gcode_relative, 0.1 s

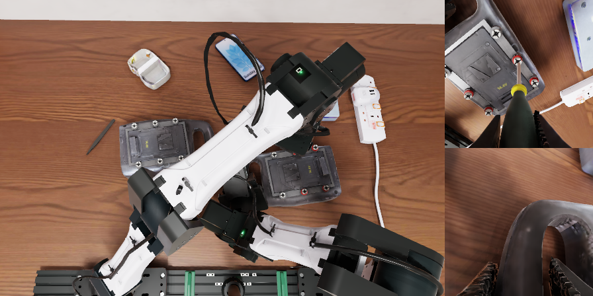R 244 -35 38, 79 -12 -61, 14 -92 36, 34. L 289 -125 219, 10 -22 -97, 88 -44 19, 20. Camera 64 34 792, 33 -1 -94, 0 -100 1

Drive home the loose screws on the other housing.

T1 G91 G1 X0.0 Y0.0 Z0.0 A0.0 B0.0 C0.0 S0.4
T2 G91 G1 X-0.9 Y1.5 Z-4.9 A0.7 B0.4 C-0.1 S0.0
